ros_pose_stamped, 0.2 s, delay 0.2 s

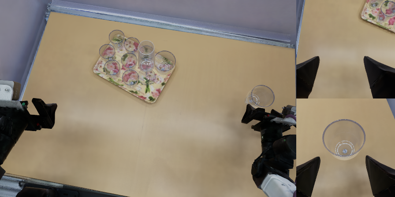R 428 -392 93, 96 -8 -27, -8 -100 -1, 83. L 299 327 208, 85 8 -52, 9 -100 0, 82. Camera 234 -11 757, 24 4 -97, 16 -99 0
right_pose: {position: {x: 0.4276, y: -0.3921, z: 0.0925}, orientation: {x: 0.795, y: -0.035, z: 0.605, w: 0.022}}
right_gripper: {position: 0.0827}
left_pose: {position: {x: 0.2990, y: 0.3267, z: 0.2085}, orientation: {x: -0.870, y: -0.038, z: -0.491, w: 0.022}}
left_gripper: {position: 0.0823}

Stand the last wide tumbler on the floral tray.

right_pose: {position: {x: 0.4531, y: -0.3951, z: 0.0571}, orientation: {x: 0.788, y: -0.039, z: 0.614, w: 0.024}}
right_gripper: {position: 0.0829}
left_gripper: {position: 0.0832}
